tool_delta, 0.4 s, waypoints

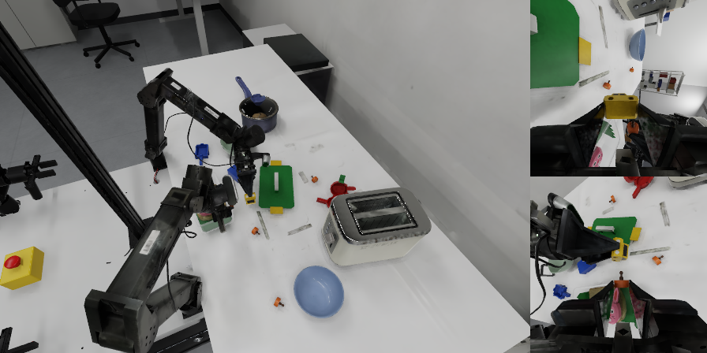R -111 681 446, 39 79 48, 29 39 -87, 23. L -51 696 492, 19 47 -86, 9 -88 -46, 54. Camera 798, 0 78 63, 100 0 0

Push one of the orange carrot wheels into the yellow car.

R500485508503504515477 L500500500500500500459
